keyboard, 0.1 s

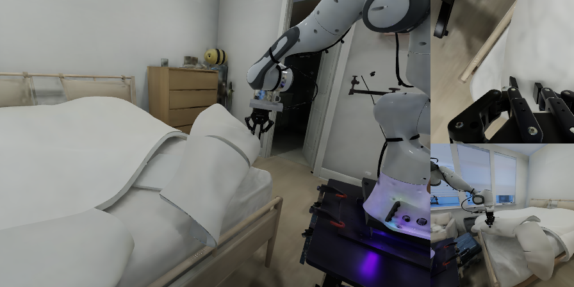R 209 273 942, -6 100 -1, -99 -6 15, 24. Camera 561, 2 32 95, 100 -6 0

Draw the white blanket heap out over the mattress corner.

> d3 f1 x11
